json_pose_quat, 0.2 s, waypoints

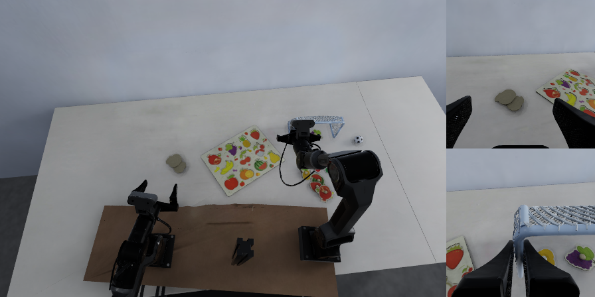R 424 -258 111, 86 -1 -51, -2 -100 -1, 9. L 181 253 165, 94 -18 -30, -19 -98 1, 100. Camera -98 40 976, 46 -1 -89, -3 -100 -1
{"right": {"position": [0.424, -0.258, 0.111], "rotation": [0.000, -0.868, 0.010, -0.497], "gripper": 0.009}, "left": {"position": [0.181, 0.253, 0.165], "rotation": [0.058, 0.802, -0.075, 0.590], "gripper": 0.100}}

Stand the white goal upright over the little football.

{"right": {"position": [0.419, -0.293, 0.134], "rotation": [-0.014, -0.866, 0.021, -0.500], "gripper": 0.000}}
